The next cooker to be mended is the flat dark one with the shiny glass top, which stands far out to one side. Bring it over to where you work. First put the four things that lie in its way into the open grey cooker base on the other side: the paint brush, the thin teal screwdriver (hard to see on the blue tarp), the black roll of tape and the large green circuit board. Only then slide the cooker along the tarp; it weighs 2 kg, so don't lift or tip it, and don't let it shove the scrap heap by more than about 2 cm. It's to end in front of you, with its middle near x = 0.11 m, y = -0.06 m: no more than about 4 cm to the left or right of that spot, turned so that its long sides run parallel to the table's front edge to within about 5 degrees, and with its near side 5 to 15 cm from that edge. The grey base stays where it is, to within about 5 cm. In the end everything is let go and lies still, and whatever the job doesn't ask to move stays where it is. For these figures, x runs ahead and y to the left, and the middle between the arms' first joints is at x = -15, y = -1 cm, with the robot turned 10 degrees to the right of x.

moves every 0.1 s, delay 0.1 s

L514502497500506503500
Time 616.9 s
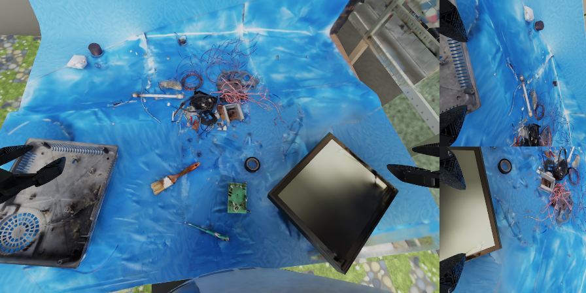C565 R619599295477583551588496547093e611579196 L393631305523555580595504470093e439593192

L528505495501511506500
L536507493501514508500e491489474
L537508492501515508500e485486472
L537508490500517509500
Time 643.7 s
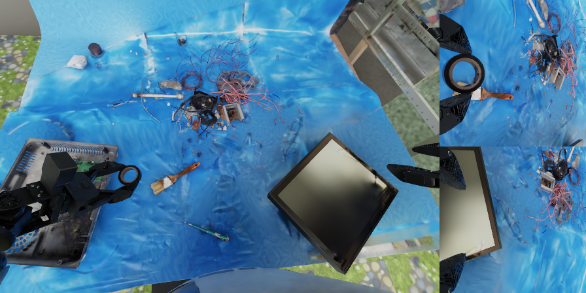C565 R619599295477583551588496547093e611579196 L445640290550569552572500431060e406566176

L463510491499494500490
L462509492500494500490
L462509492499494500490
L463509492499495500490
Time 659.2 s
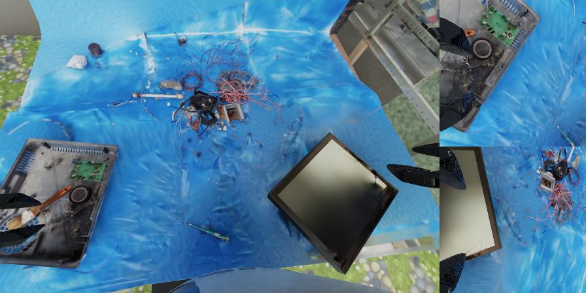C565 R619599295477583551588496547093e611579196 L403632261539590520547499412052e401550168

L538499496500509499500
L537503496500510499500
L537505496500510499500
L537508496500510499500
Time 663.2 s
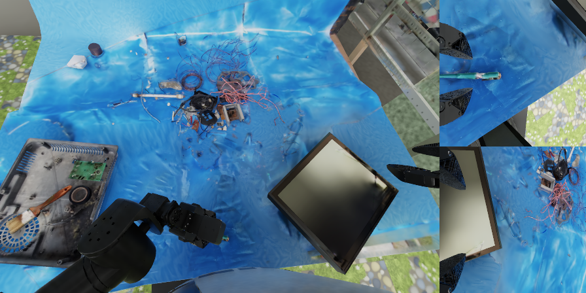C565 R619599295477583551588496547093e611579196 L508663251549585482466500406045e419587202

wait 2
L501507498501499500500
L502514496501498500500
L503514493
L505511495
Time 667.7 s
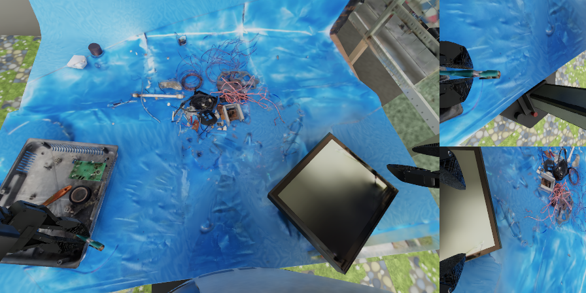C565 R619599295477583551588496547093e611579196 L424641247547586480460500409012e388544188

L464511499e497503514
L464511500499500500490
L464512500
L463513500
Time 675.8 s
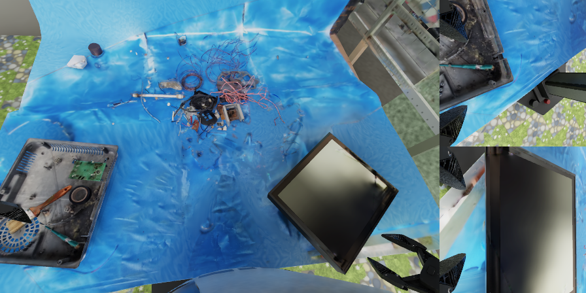C565 R637660242454572552575500566093e603572177 L391638244547586479459500409093e383537202

R498516503
R499515503
R496512506
R494509510e505501505
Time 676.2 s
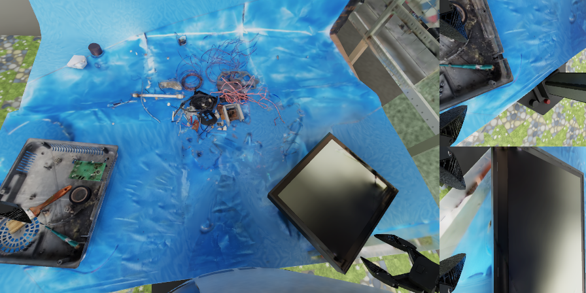C565 R636666243454572552575500566093e604574180 L391638244547586479459500409093e383537202

R491504512e502499501
R489502510
R493500507
R493501505
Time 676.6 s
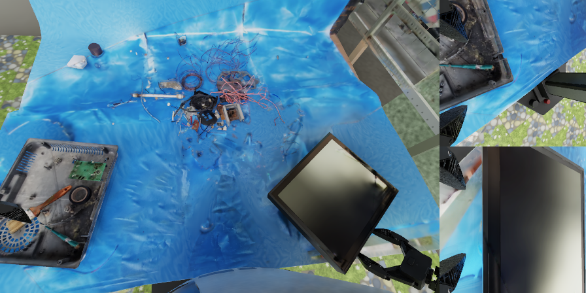C565 R633668247454572552575500566093e604574180 L391638244547586479459500409093e383537202

R494501505
R491501504e501496495
R491500502e500494493
R490501499499500500500
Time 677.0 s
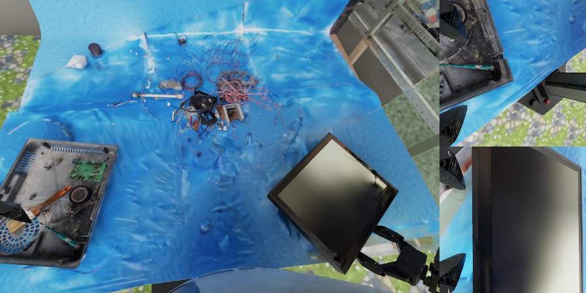C565 R630668249454572552575500566093e603574178 L391638244547586479459500409093e383537202

R490500501
R489501500500501501500
R490500501500502501500
R489501502e500491490
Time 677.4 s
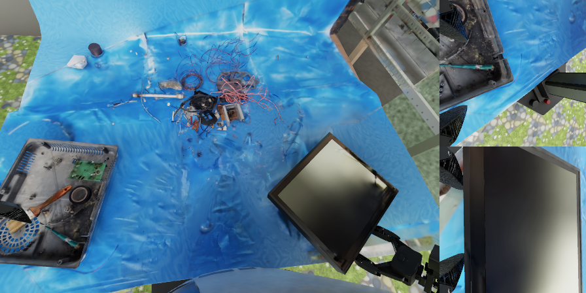C565 R627668249455572553577500564093e601573176 L391638244547586479459500409093e383537202

R488500502500502500500e502488489
R482500503
R479499505501501501500
R479499505501502501500
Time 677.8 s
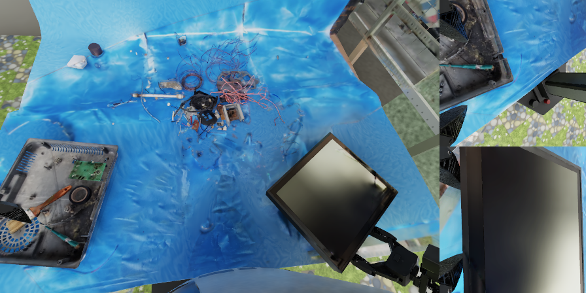C565 R624668250458573554579500562093e601570172 L391638244547586479459500409093e383537202

R484499505e502490492
R485499505501501501500e506488492
R483499504500501501500
R478498506501502501500
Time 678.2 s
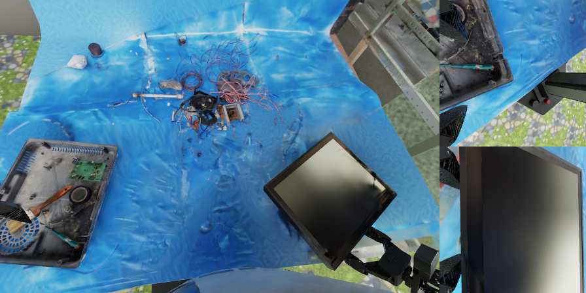C565 R619669250460573556581500558093e599567169 L391638244547586479459500409093e383537202

R478497506501502501500
R484497505e508488494
R484497505502500501500e512486495
R481497505501500501500
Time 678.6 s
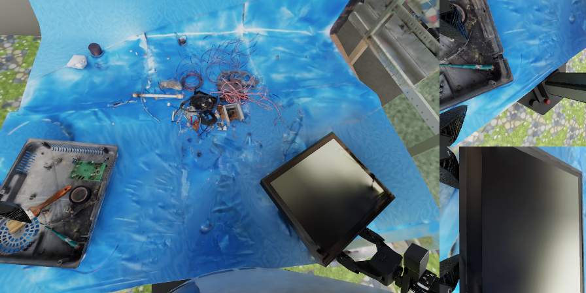C565 R615669251463573557584500555093e597564166 L391638244547586479459500409093e383537202

R477497506501502501500
R476497507501502501500
R482496506e510489497
R482496507502500501500e515487498
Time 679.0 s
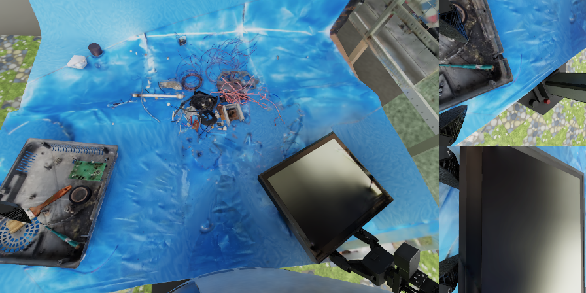C565 R610669251466573559587500550093e597561163 L391638244547586479459500409093e383537202

R480496506502500501500
R475496508502501502500
R476496509502502502500
R482495508e510491500
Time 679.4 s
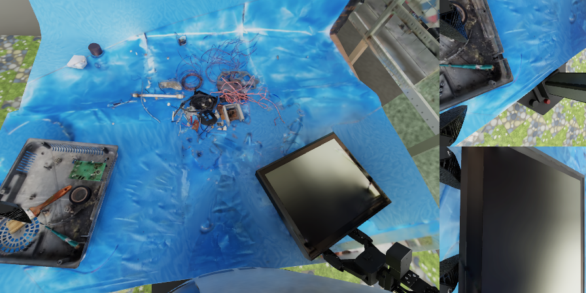C565 R606669252468573560588500547093e599558162 L391638244547586479459500409093e383537202

R481495508502500501500e514489500
R480496507501500501500
R476495509502502502500
R476495510502502501500
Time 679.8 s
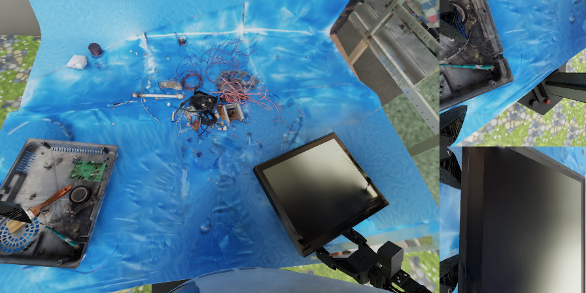C565 R601669253470573561590500544093e601556162 L391638244547586479459500409093e383537202

R482495509e509494501
R482494509502500502500e513493503
R480494509502501501500
R476494511502502502500
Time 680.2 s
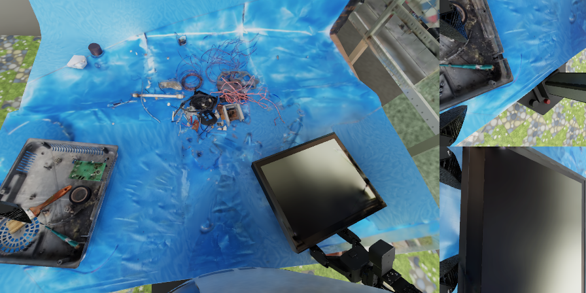C565 R597670254473574562592499540093e601554161 L391638244547586479459500409093e383537202

R476494512502502502500e501499500
R485494510e508497503
R482494510502500501500
R480494512502501501500
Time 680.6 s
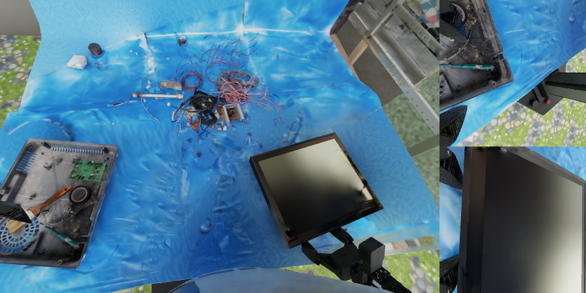C565 R592670256476574563593500536093e601554161 L391638244547586479459500409093e383537202

R478494513503502501500
R476493514503502502500e503502502
R483493512503501502500e509500504
R483493511502500502500
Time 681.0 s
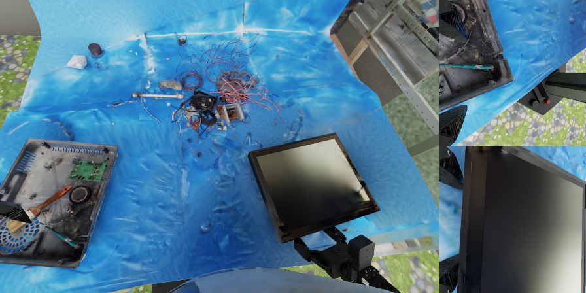C565 R587670257479574564595499532093e600554160 L391638244547586479459500409093e383537202

R481493513502502501500
R479493515502503501500
R476493516503502502500e501505504
R483493513503501502500e508503505
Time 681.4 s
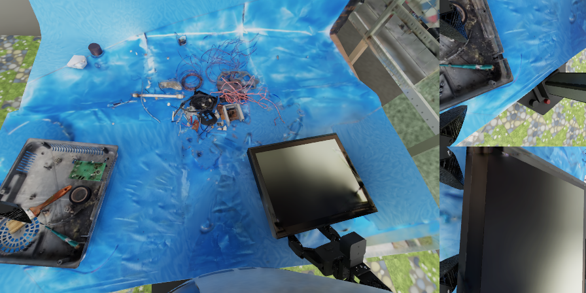C565 R582670259482574565596499527093e600555161 L391638244547586479459500409093e383537202

R484493513503500501500
R482493515503502501500
R478493517503503502500
R477492517503503502500e500508505
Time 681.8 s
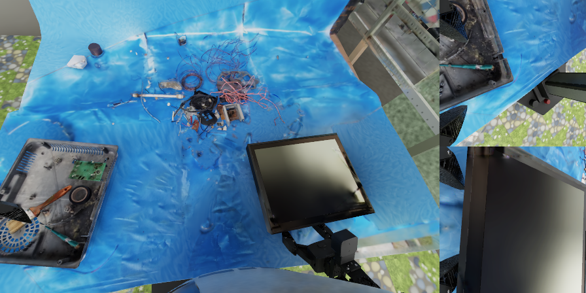C565 R578670261485574566597499523093e600557162 L391638244547586479459500409093e383537202

R484492514e507504506
R484493513502500501500
R485494515502502501500
R481493517503503501500
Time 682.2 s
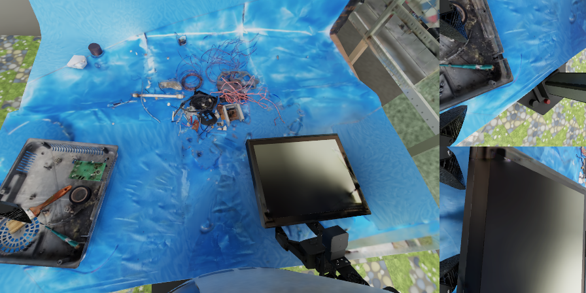C565 R574670263487574566598499520093e600558163 L391638244547586479459500409093e383537202

R479492519503503502500
R484491515503501502500e506506507
R487492515503501501500e508506508
R485493516503502500500
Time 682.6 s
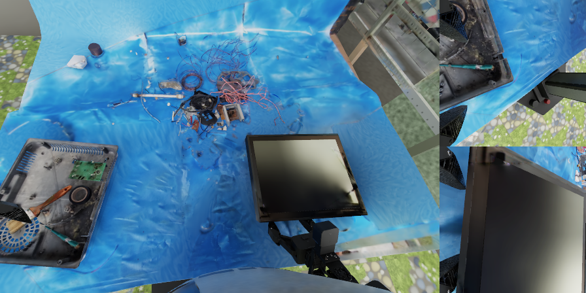C565 R570670266490574567599500516093e598561164 L391638244547586479459500409093e383537202

R482492519503503501500
R480491520503503502500
R486491516503502502500e504507508
R488492515503502501500e507508509
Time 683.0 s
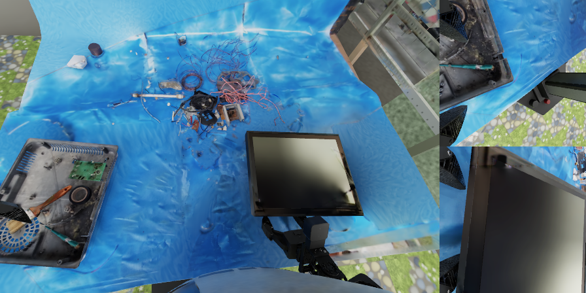C565 R565670269493574567599500511093e596564165 L391638244547586479459500409093e383537202

R487493516503502500500
R484493519503503501500
R483493519503503501500
R488492515503501501500e503509509
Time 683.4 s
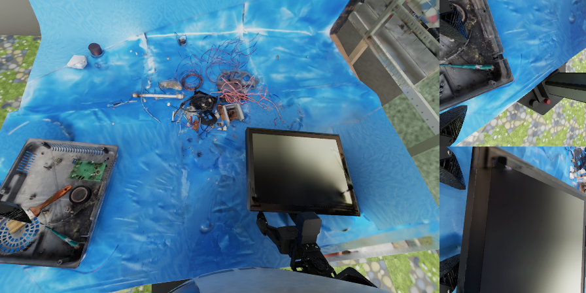C565 R562670272496574568600499506093e596567167 L391638244547586479459500409093e383537202

R488492515502502501500e506508510
R488494516502502500500
R489493509503501501500
R494494500503500501500
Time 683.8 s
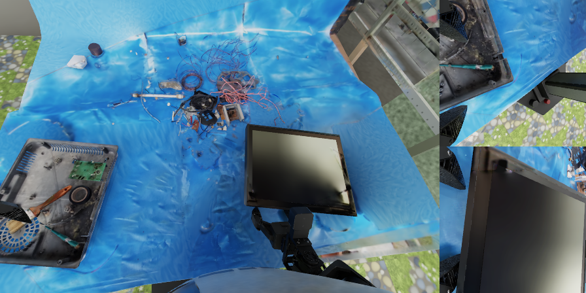C565 R558670274498573568600499503093e596570170 L391638244547586479459500409093e383537202

R499497492e509494499
R500490484e514487495
R499483476
R498472480
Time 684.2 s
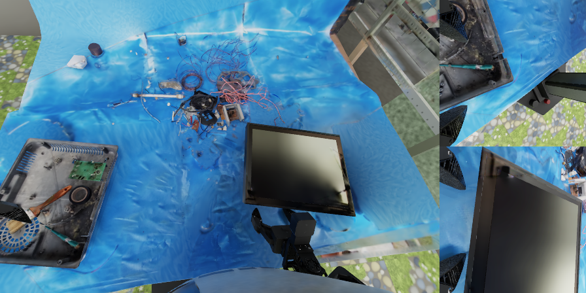C565 R558666271498571570600500503093e598567168 L391638244547586479459500409093e383537202

R499465487
R504456494500497500500
R510452496499494500500
R520454501498488499500
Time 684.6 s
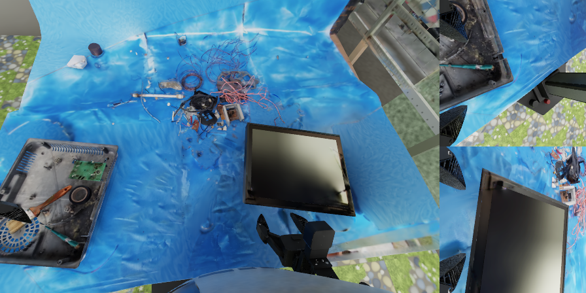C565 R559649266495572569600500507093e607554165 L391638244547586479459500409093e383537202

R525459505498484499500
R531465509498482498500e539455514
R532470509498482498500e531455514
R534471510498483497500
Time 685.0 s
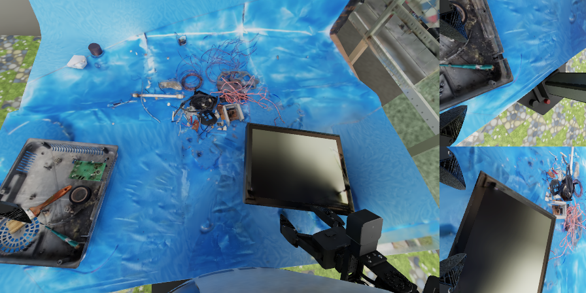C565 R567636268481575564596501527093e620539168 L391638244547586479459500409093e383537202

R534472510498483497500
R534472511498483497500
R536472511498483496500
R523482507500490497500
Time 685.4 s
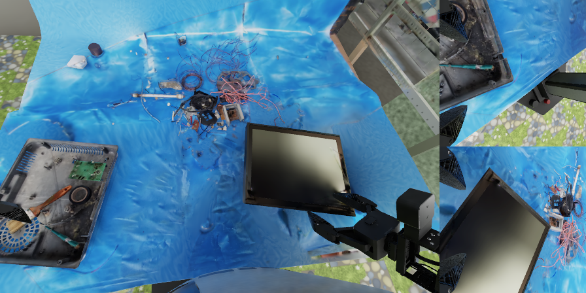C565 R581623272466578553585502553093e627523172 L391638244547586479459500409093e383537202

R511494504501497498500
hold
hold
hold
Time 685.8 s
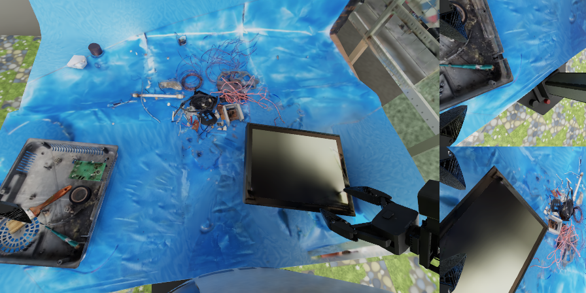C565 R583622273466578553584500555093e628521173 L391638244547586479459500409093e383537202

hold
R501501501e501502501
R503504507501499501500e502507503
R506507515503498502500e505514506
R508510521505497502500e507520509
R511513526506495502500e508525513
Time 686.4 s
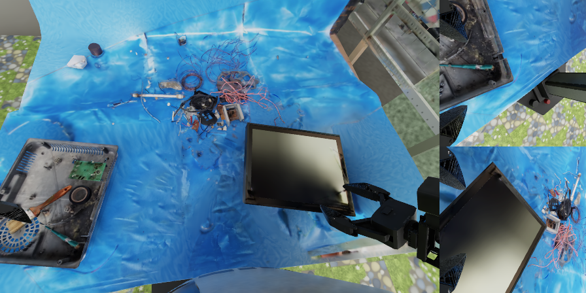C565 R586624278463575555582499557093e630525176 L391638244547586479459500409093e383537202

R512516530507493502500e509530517
R515519533508492502500e510532521
R516521533507490501500e510532526
R519522533506488499500e510531531
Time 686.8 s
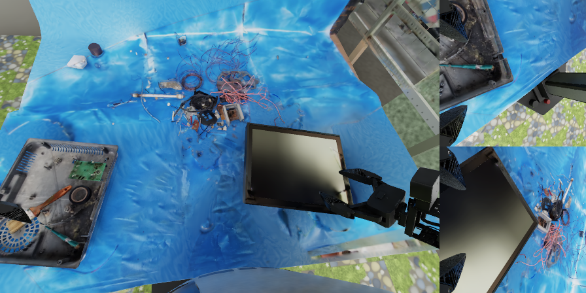C565 R591631290454568557574495567093e633536184 L391638244547586479459500409093e383537202

R520521533506487497500e510529534
R524521531506485495500e509525537
R527521528504484493500e508521540
R534519526503484491500e508516541
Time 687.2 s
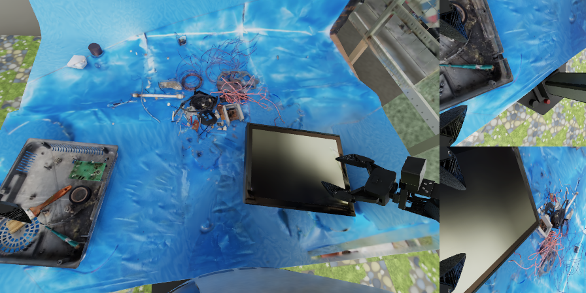C565 R600640301446567550558486581093e637546197 L391638244547586479459500409093e383537202

R538515522502484490500e507511540
R543513518500485489500e506507539
R546509515499486488500e505503536
R548505512498488487500e504499533
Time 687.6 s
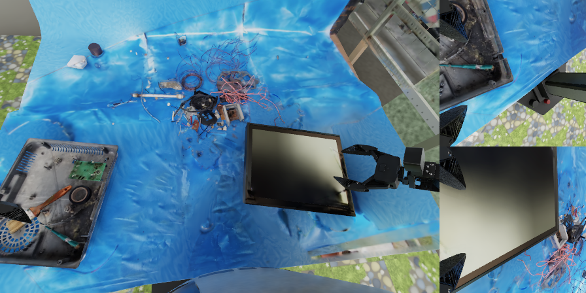C565 R616645307446575538535479591093e639549212 L391638244547586479459500409093e383537202

R548501508498490488500e504496528
R544497505498491489500e503494524
R539497503497494490500e502494519
R529496502498496493500e502495513
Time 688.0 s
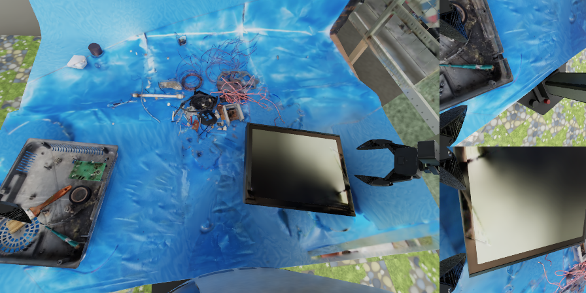C565 R634645308455584528519478596093e641548221 L391638244547586479459500409093e383537202

R517497501499498496500e501497508
R507499501e500499503
hold
hold
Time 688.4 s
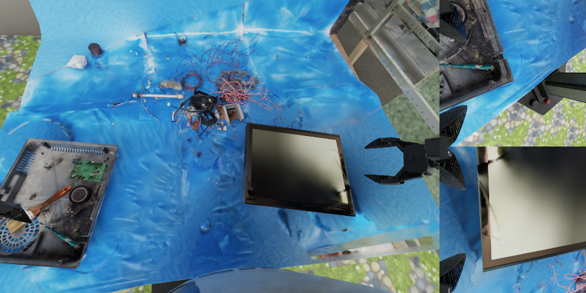C565 R638644308457586527517478596093e641547224 L391638244547586479459500409093e383537202

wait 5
R500506500
R499512500
R497515500
R497515501
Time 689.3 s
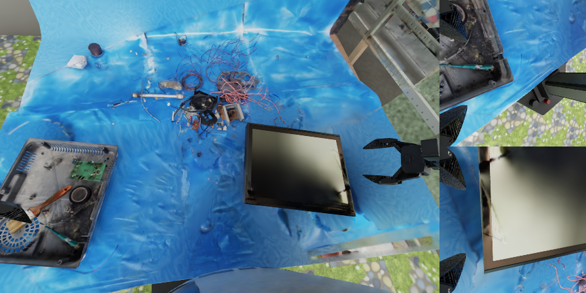C565 R638648308457587527516479596093e640550225 L391638244547586479459500409093e383537202

R497514502
R497515502
R497515502
R498514502
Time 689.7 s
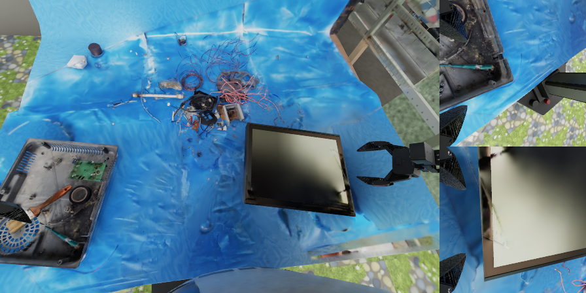C565 R637653309457587527516478596093e638554226 L391638244547586479459500409093e383537202

R498514501
R498514501
R498515501
R498515502
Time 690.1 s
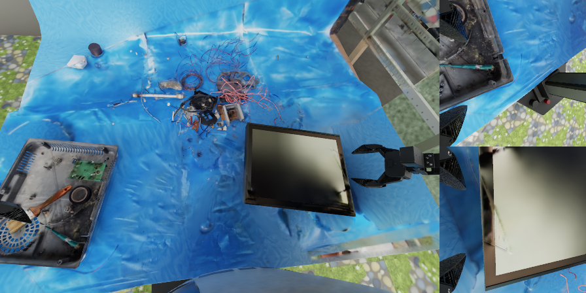C565 R637660309457587526516479596093e634560230 L391638244547586479459500409093e383537202

R498515502
R498514502
R498514502
R494512502500500502500
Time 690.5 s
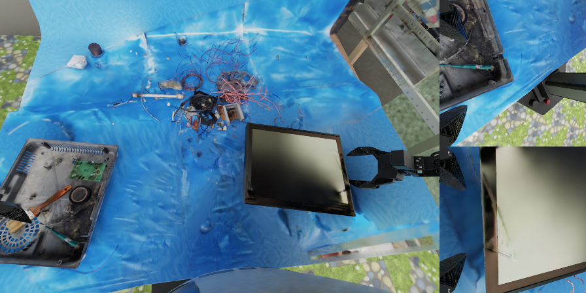C565 R636666309457587526516479596093e631564234 L391638244547586479459500409093e383537202

R490510502500500503500
R489505503501500503500
R489502502501500503500
R490500502500500503500
